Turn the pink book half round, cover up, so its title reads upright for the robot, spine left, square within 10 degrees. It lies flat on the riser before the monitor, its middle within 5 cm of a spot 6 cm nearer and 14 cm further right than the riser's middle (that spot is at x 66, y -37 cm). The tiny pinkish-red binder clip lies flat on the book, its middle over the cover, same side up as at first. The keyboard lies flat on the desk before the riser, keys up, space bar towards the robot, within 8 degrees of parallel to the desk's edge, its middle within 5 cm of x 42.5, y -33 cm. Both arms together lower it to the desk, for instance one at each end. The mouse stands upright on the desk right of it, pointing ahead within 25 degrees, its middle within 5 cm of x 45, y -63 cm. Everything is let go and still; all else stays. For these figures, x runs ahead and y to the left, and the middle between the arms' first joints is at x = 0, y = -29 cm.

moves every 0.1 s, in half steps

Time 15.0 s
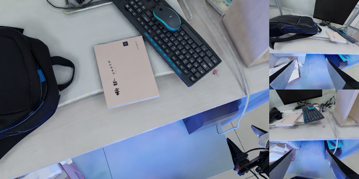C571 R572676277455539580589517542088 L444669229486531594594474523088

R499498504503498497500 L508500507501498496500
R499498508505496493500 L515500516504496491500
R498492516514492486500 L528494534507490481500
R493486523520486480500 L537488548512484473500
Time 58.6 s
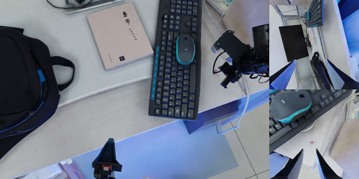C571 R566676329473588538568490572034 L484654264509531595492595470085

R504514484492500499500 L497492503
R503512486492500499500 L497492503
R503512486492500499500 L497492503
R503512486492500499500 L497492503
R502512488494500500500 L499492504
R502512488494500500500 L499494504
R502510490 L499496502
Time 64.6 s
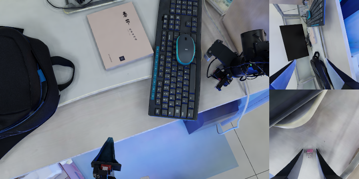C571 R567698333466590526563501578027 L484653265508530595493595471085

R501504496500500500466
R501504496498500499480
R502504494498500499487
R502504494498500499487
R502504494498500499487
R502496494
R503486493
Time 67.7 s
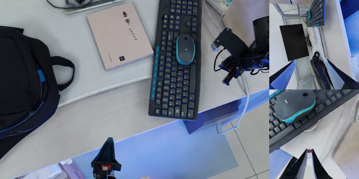C571 R564675329466590528565501576013 L484653265508530595493595471085

R475452499501508503490
R468460501501508503490
R456464503502510505490
R448462506504510506490
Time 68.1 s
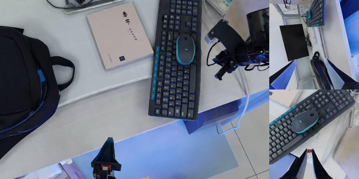C571 R556666330465588531568501574013 L484653265508530595493595471085

R442470512506510507490
R436480517506510507490
R428486520507510509490
R456496515504506506490
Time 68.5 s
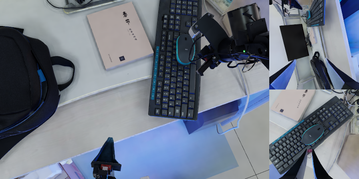C571 R544662332462585536570501571013 L484653265508530595493595471085

R457500518505506504490
R445502522505506504490
R426502526506506507490
R451502518503504503490
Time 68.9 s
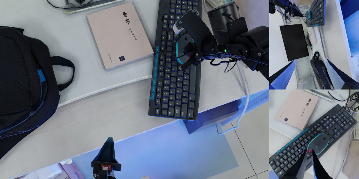C571 R533662335461583539571501570013 L484653265508530595493595471085

R456508520502506501490
R446514525
R433522526502504501490
R454516515
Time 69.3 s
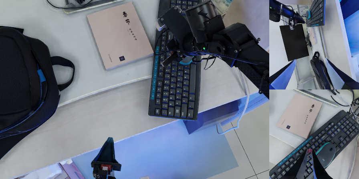C571 R522664338461583540572500569013 L484653265508530595493595471085

R457516518
R445516526
R436526527
R455522511
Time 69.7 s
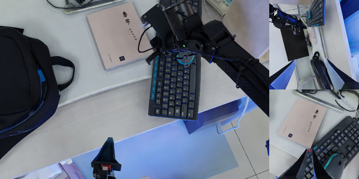C571 R512667342461582541572500569013 L484653265508530595493595471085

R460524515
R451528522
R465528519
R472536507
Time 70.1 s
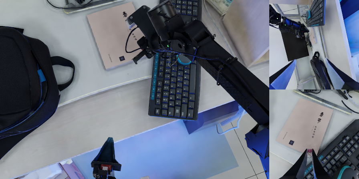C571 R504671345461583541573500569013 L484653265508530595493595471085

R478534513
R484538515
R485540511
R488526510
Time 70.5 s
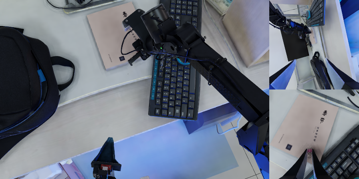C571 R501677346462583541573500569013 L484653265508530595493595471085

R492520510
R495514507
R498506506
R500506506500502500521
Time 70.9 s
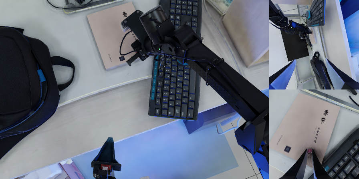C571 R501678346461583541573500569015 L484653265508530595493595471085

R500508504500502500521
R501508503500502500516
R501508503
R501506503
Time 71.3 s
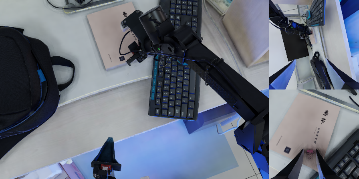C571 R500678347461582541573500568033 L484653265508530595493595471085

R503506503
R503506503
R505496498502502501500
R510486495504502501500
R518464486506502507500
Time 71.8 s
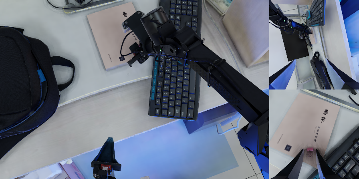C571 R502678345461582541573500568033 L484653265508530595493595471085

R522442482509502510500
R528428483510508519506
R532432482506510524506
R533452480496516528512
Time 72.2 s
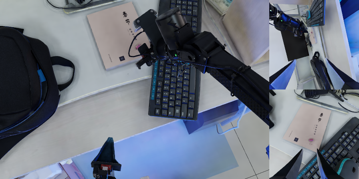C571 R507666339455577545576506565040 L484653265508530595493595471085

R536466479490520533509
R537474480485522535514
R536474479484524537510
R535474481484524537514
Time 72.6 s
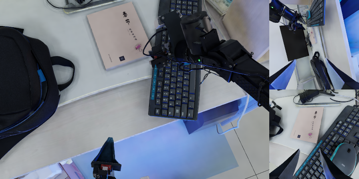C571 R516662335447572545581527552058 L484653265508530595493595471085

R536474479484524537510
R534474479484522537514 L512502502
R536474479484522537510 L522502504502496501500
R535476481485522535514 L548504509504492501500
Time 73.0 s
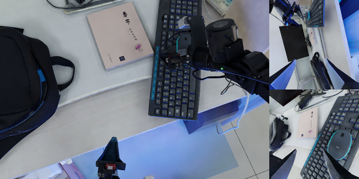C571 R523658330440565546580549535075 L487654265507530595492595470085

R535478481485520533510 L563502515504488501500
R521484489491514524505 L547500511502490501500
R521492489490508522505 L543500510502488501500
R527498485487506523505 L555504512504486501500
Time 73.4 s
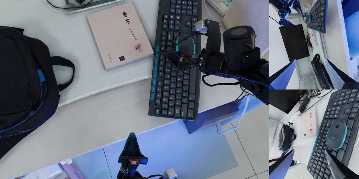C571 R528656326435560546574563523085 L498655268500529596492595471085

R534500483487506523500 L568508513504486501500
R538504484486504525500 L565506514504484501500
R541508483484502526500 L567504515504484501500
R537512482485498524500 L563506513502484501500
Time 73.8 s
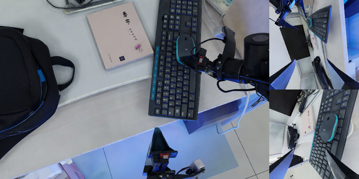C571 R537658322428555542565575513087 L512656272492526596493596473085

R542512479484498526500 L562516512503484497500
R547514477483498528500 L562522512506484496500
R540512479485498524500 L551520511507486494500
R540512479485498524500 L547520511511486487500
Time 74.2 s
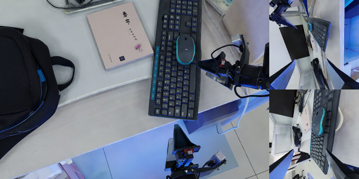C571 R546661318421548537553585503087 L524660275485523596498597476085

R538512478485496524500 L542522514515486484500
R537512480485496522500 L541526511513488483500
R522506487492496514500 L524512505509492488500
R518508487492496514500 L518506504509494488500
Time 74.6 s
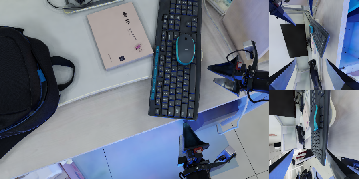C571 R552663315415542533543590496087 L531665277481518596507598483085

R518510487492496514500 L518508504508494490500
R519512488491498514500 L520514503508494490500
R517510489492498510500 L516510502507496492500
R514508490494498511500 L512506502505496493500
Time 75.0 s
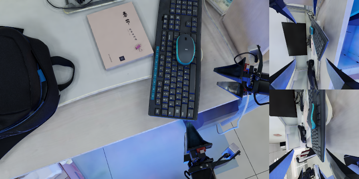C571 R556664314413537531537593492087 L534667278479515597513598488085

R510508491495498509500 L510504502504496495500
R508508490495498509500 L511506500504496495500
R512506492495498509500 L511508500504498495500
R514508492495498509500 L513508500504498495500
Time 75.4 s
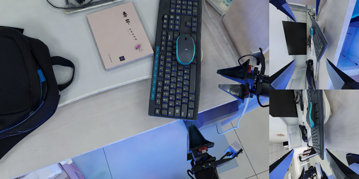C571 R558665312411535530533594489087 L536669279477513597516598490085

R507508494496498505500 L509504499
R500506494 L503502497
R500504496
R500504496
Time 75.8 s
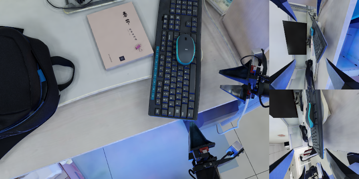C571 R559665312411534530532594487087 L537669279477512597517598491085

R500504496
R500504496
R500504496
R499502497
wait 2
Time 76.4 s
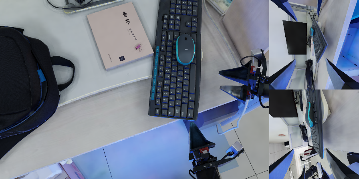C571 R559665312411534530532594487087 L537669279477512597517598491085

hold
R494514504502496505500 L502510505500496500500
R488524508504494508500 L503520510500494500500
R477542517506492513500 L504534523500490500500
R465548525509490516500 L503540533500486500500
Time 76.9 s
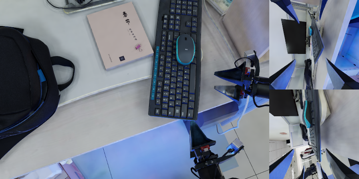C571 R556672314408528526527596490087 L538673281473512596518598493085

R473534520508494512500 L498528527499488502500
R466518523507496509500 L496524535499488502500
R453516529505496508500 L497522548500484500500
R444514530504496506500 L493520553497484501500
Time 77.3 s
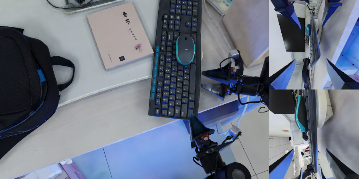C571 R548678318405522523521598494087 L538678289465512593519598495085

R449504532 L489514547497486503500
R466498528 L492504533497490501500
R478500519 L493504523499494502500
R491502514499506497460 L496504511499496504460
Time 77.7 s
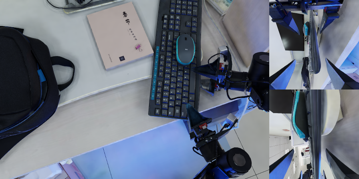C571 R542678321405521522520598495080 L537679295460512591519598496078

R496502509501504498460 L496502505499498504460
R500500506501504498460 L497498503499498502460
R500500506500504500460 L497498503499498502460
R500494506502502501460 L497498503499500502460
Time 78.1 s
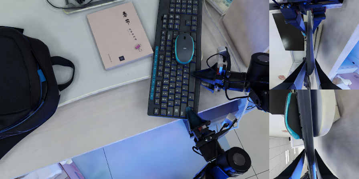C571 R542679321405522523521598493025 L537680295459512590518598495024

R500492506504502500474 L497496503500500500476
R500494506503502499477 L499498504500500500478
R500494506502502501477 L499498504498500499478
R500494506502502501477 L499498504498500499478
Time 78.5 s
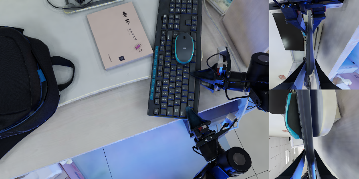C571 R542679321405522523521598494023 L537680295459512590518598495023

R500490506 L499496504
R499486504 L497492501499502502490
R499478504504504501490 L497482501
R501468503503504503490 L498474499500502504490
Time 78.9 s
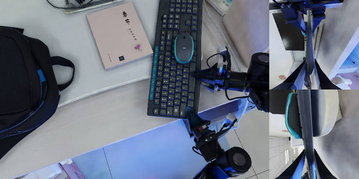C571 R541678321405522523521598495023 L537679294459512590518598495023

R502458501502504505490 L499464497500502506490
R501454498502504507490 L500458496500504506490
R501452496502504507490 L501456496500506506490
R501448498505504508490 L501458496500506506490
